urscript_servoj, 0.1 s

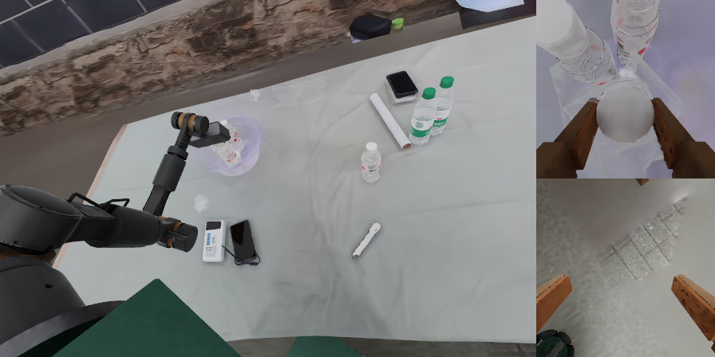R joints 116 -88 73 76 -9 -50 -157, 449 -430 -43, 41 -2 -91, -3 -100 1, 72. L joints -128 -69 78 -88 -6 76 -24, 600 762 174, 37 29 -88, 60 -80 -1, 32. Base. Head 36 59. Camera 265 31 833, 32 53 -79, 54 -79 -31
servoj([2.0253, -1.5345, 1.2762, 1.3212, -0.1556, -0.8800, -2.7395]) # right
rq_move(0) # right
servoj([-2.2410, -1.2055, 1.3569, -1.5314, -0.1111, 1.3333, -0.4233]) # left
rq_move(141) # left
set_base([0.000, 0.000, 0.0000])
set_head([0.6322, 1.0343])

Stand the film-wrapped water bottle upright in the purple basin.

rq_move(164) # left
set_base([0.000, 0.000, -0.0004])
set_head([0.6306, 1.0342])
